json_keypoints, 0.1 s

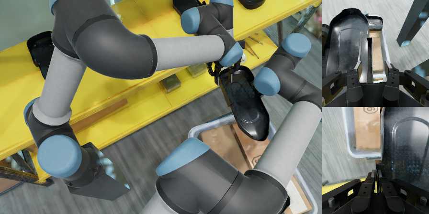R 748 158 123, 0 0 -100, -98 22 0, 4. L 629 252 162, -18 -61 -77, -96 28 0, 43. Camera 186 -28 1004, 19 33 -92, 87 -50 0
{"right": {"points": [747.9, 157.7, 243.1, 759.8, 155.5, 123.1, 736.3, 160.7, 123.1]}, "left": {"points": [650.8, 325.7, 253.8, 598.6, 260.9, 161.9, 658.9, 243.2, 161.6]}}

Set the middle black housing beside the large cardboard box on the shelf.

{"right": {"points": [747.9, 157.7, 243.0, 758.0, 155.9, 123.0, 738.1, 160.3, 123.0]}, "left": {"points": [650.8, 320.7, 257.5, 598.9, 255.8, 165.4, 659.3, 237.9, 165.5]}}
